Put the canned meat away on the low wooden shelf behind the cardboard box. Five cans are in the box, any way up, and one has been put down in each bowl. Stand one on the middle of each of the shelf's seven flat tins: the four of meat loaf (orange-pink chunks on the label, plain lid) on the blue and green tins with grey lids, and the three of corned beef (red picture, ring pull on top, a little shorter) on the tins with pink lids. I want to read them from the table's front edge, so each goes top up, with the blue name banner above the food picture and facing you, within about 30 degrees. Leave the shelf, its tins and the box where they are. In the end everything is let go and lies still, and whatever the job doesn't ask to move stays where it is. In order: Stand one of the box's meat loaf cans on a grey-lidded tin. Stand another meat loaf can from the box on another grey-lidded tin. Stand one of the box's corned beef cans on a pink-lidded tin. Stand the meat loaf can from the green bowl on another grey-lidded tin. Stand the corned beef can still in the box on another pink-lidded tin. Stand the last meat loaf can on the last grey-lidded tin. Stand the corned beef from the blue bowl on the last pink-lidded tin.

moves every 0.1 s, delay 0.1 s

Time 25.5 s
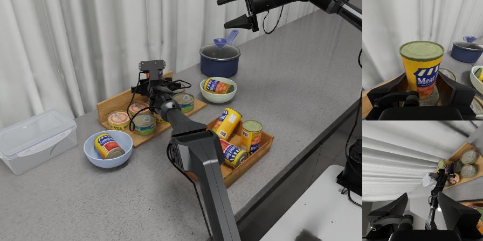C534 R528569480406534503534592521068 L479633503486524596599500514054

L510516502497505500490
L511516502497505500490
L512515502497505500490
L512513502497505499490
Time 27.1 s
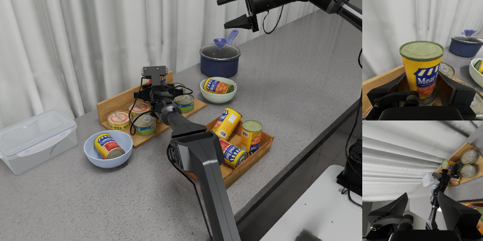C534 R528569480406534503534592521068 L481638503490527596599501511054

L500499500500500499515
L500499500500500500515
L500499500500500499513
hold
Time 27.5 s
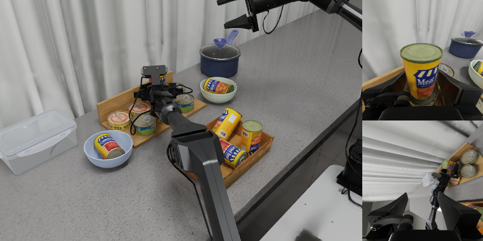C534 R528569480406534503534592521068 L481637503489526596599500511067

L500504500
L500504500
L500504500
L500503500
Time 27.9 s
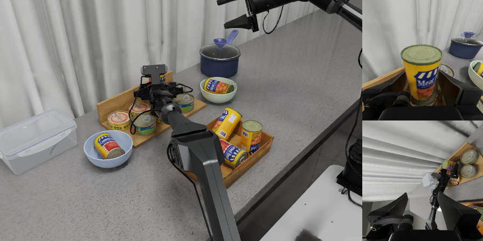C534 R528569480406534503534592521068 L481637503489526596599500511068

L500503500
L502498491
L504493482498502499500
L509488472497503501500
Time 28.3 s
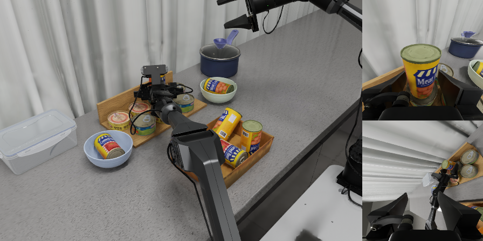C534 R528569480406534503534592521068 L482637502490527596599500511068

L512483466497504502500
L508489474498503502500
L511494480496506508500
L516499482494509513500
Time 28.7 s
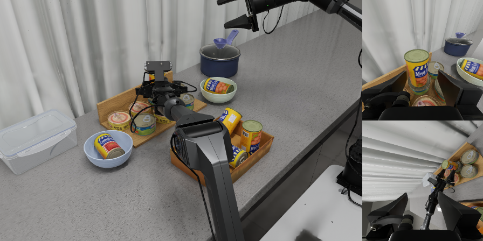C534 R528569480406534503534592521068 L485630493492529595600504508068

L520503482492511518500
L522505483491513521500
L522506485491513521500
L524508486491513521500
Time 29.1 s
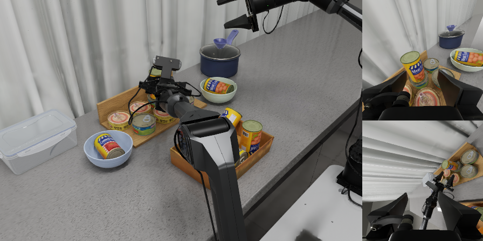C534 R528569480406534503534592521068 L490626487496533594597524496068

L523510486491512521500
L521511486491511521500
L518510486491511521500
L516510486492510521500
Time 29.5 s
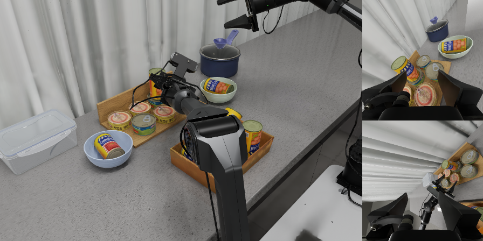C534 R528569480406534503534592521068 L498625483502541591586545478068

L516510486492510521500
L516510486493509521500
L517509487493510521500
L517509487493510521500
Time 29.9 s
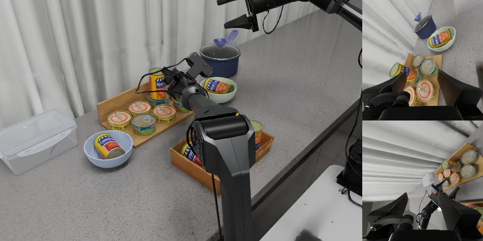C534 R528569480406534503534592521068 L505624477504548588568563462068

L517509488493510521500
L518509488494510520500
L518509489494510520500
L519509489495511520500
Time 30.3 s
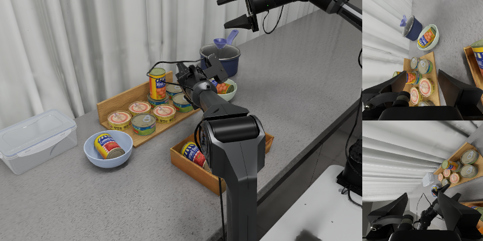C534 R528569480406534503534592521068 L512623471505555583544573448068

L520509489495511520500
L521510489495511520500
L521511490494511520500
L521512490494511520500
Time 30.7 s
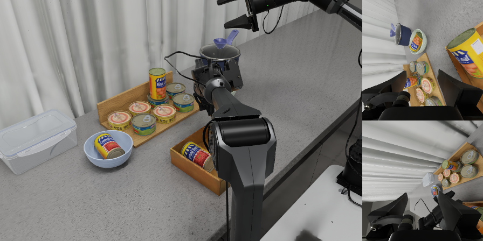C534 R528569480406534503534592521068 L520621466504562579518577439068

L521513490494511520500
L521514490495511520500
L520515490495512520500
L520515490494512520500
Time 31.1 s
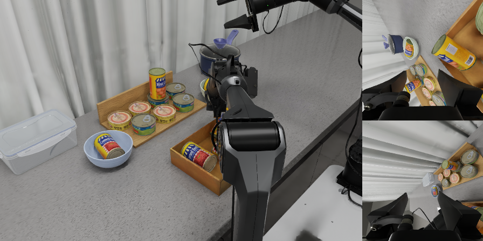C534 R528569480406534503534592521068 L527621459501568574490573433068

L520516490494512521500
L520516490494512521500
L519517490494512522500
L518518489493512523500
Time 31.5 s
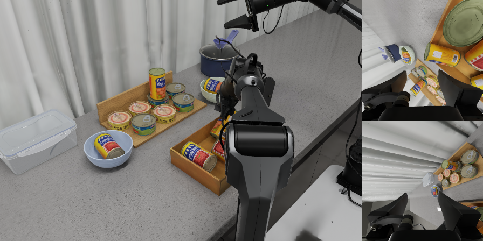C534 R528569480406534503534592521068 L534621453495572570465564432068

L517518489493512523500
L516518488492512524500
L515518488492512524500
L515519488492512525500
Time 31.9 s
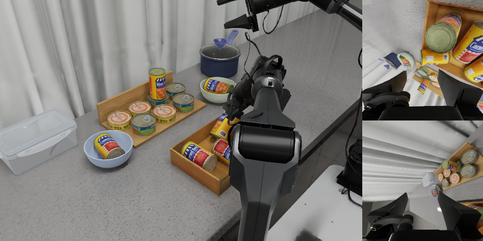C534 R528569480406534503534592521068 L540620447488574566443549434068

L514519488492512526500
L513519489493512526500
L507518495494509520500
L505518496495508518500
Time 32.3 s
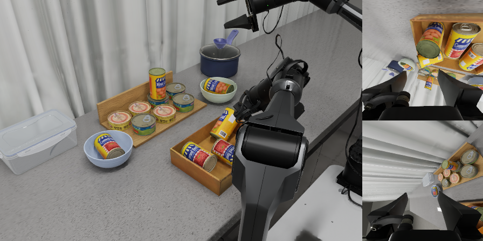C534 R528569480406534503534592521068 L546620441479574564426531440068

L505518497495507518500
L505518497495507519500
L503518499495506516500
L502518500495505515500
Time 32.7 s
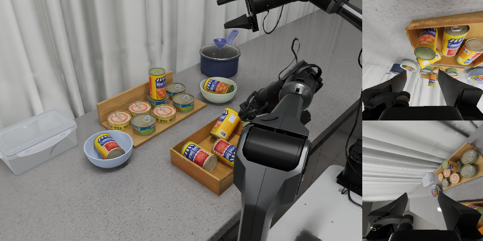C534 R528569480406534503534592521068 L549620437475573563419520445068

L501518501496505515500
L502518500496505516500
L502518500496505517500
L501517501496505516500
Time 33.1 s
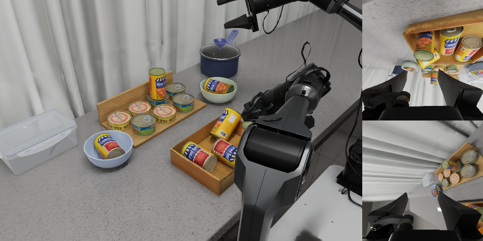C534 R528569480406534503534592521068 L550620435472572563415512449068

L499517503496503513500
L497517505497502511500
L496517506497501510500
L496517507498501509500
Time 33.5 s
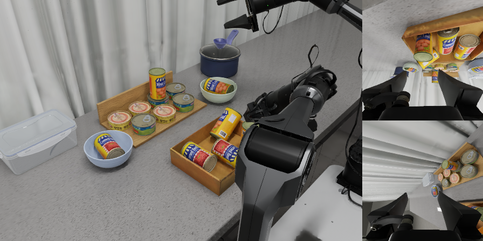C534 R528569480406534503534592521068 L552620434470571563413507451068

L496517507497501509500
L496517507498501509500
L497516507498501507500
L498512505498501505500
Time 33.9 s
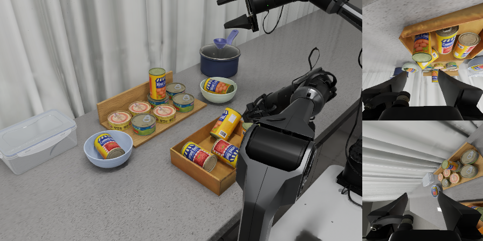C534 R528569480406534503534592521068 L551622434467571563413502451068

L500505503
L500501502
hold
hold
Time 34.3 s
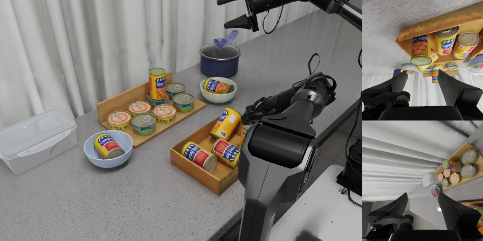C534 R528569480406534503534592521068 L550624435465570562412499452068

hold
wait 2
L500506502
L500511504501499500500
L499519506
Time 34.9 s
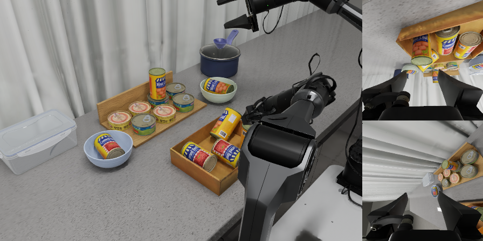C534 R528569480406534503534592521068 L551625436465570562412499452068

L498523507
L498522506
L497514504
L497511503
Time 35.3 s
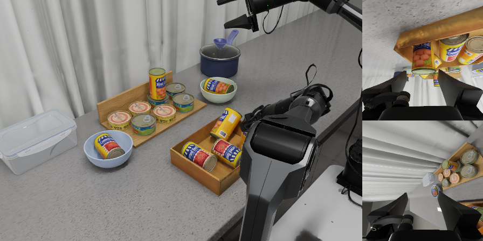C534 R528569480406534503534592521068 L551632438465570562412499452068

L497510502
L497510501
L497510500
L497508500
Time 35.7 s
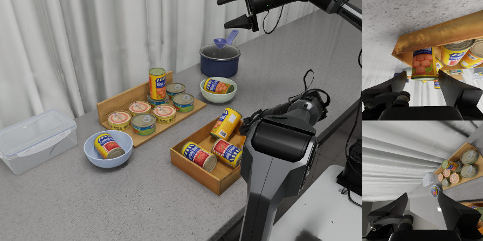C534 R528569480406534503534592521068 L550635438465570563412499453068

L497508500
L496508500499498499500
L496506500
L496504499
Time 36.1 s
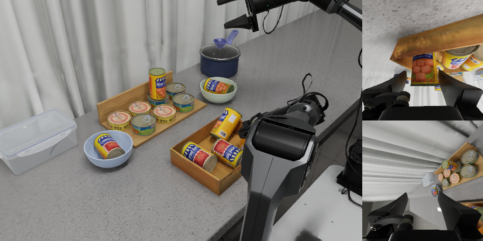C534 R528569480406534503534592521068 L550638439466570563412499453068

L497502498
L498501498
L497501498
L497501498
L498500498
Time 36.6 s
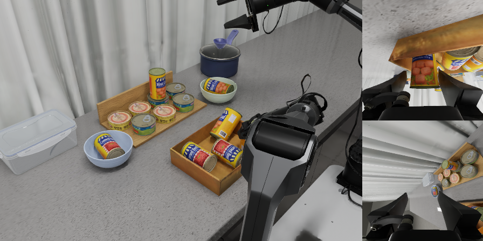C534 R528569480406534503534592521068 L550639439466570563412499453068

L499500498
hold
R495503500497501501500 L500500499500500499460
R490506499494501501500 L500500499500500500460
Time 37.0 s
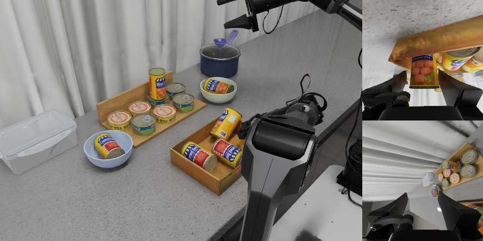C534 R528569480406534503534592521068 L550639439465570562412500452061

R479513499489503502500 L500500499500500500460
R470520499484505502500 L500500499500500500460
R464525499480506503500 L500500500500500500460
R462526499479507503500
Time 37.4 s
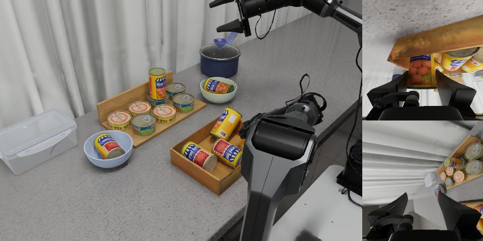C534 R521572479405532503533594509068 L549639439465570562413500451054

R463524498479507504500 L499494501501501500490
R465522498480508504500 L499487503
R475515498485506503500 L497473506503500499490
R483509498489504503500 L496459509505500497490
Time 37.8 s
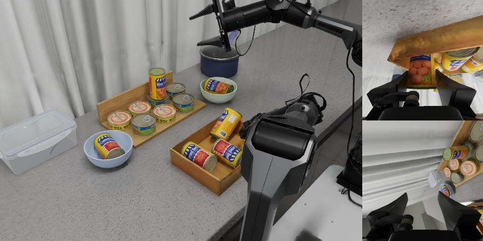C534 R508581478405530503529594485068 L549638439466571562412500452054

R491505498493503502500 L494453510507499496490
R497501498497501501500 L492447508510496491490
R500499498 L490445506511494486490
R502498498 L493457505509495488490
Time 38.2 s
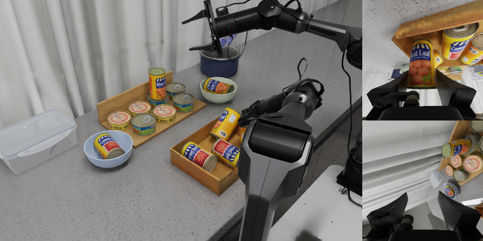C534 R504584478404529504527593477068 L548628441468570564414507449054

R503497497 L493457506511495486490
R503496497 L492456507512494484490
R503496497 L490452511514493481490
R503496497 L488449515517493479490
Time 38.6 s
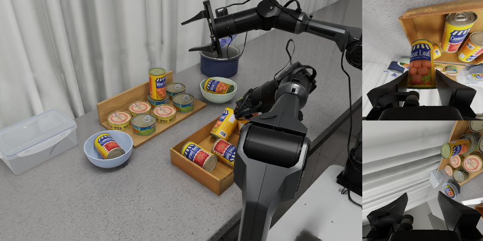C534 R504585478404529504528593476068 L544619441472571565421522442054

R503496497 L484453520518492478490
R503497497 L482457525519493478490
R503497497 L478460531520493479490
R502498498 L476461534521493480490
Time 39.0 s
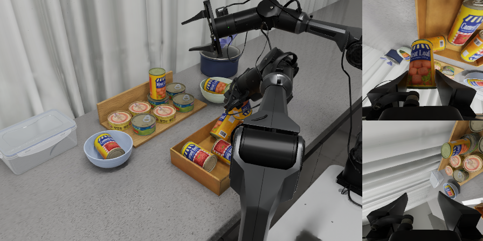C534 R504584478404529504527593476068 L536611445477569569436543436054

L485466528519495485490
L485467528519496485490
L482465530520495484490
L486464527520496486490
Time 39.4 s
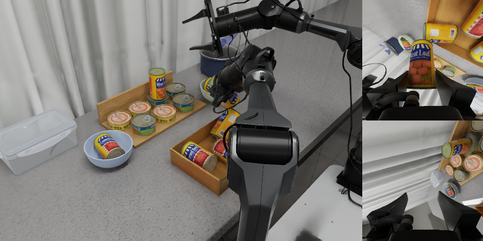C534 R504584478404529504527593477068 L526609452479565573450557435054

L482460526521495486490
L479456527523495485490
L485457524522497487490
L481454523524496486490
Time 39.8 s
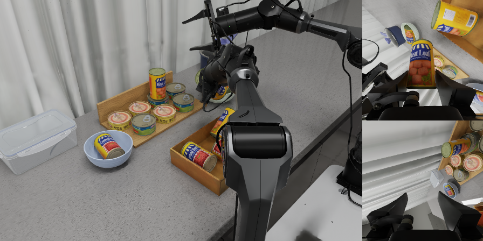C534 R504584478404529504527593477068 L517607457478561577464568436054

L477451523526494485490
L484452521524496487490
L480449520526495487490
L475447520527494486490
